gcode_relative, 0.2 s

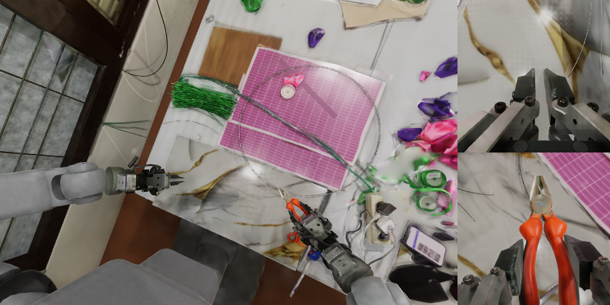R 306 -256 100, 30 49 -81, 86 -50 1, 42. L 263 141 98, 16 -45 -88, -94 -33 0, 10. Camera 382 -136 776, 4 21 -98, 32 -93 -19

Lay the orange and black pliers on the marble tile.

T1 G91 G1 X-35.8 Y28.9 Z-6.6 A-0.1 B0.2 C5.5 S0.0
T2 G91 G1 X0.0 Y0.0 Z0.0 A0.0 B0.0 C0.0 S10.1
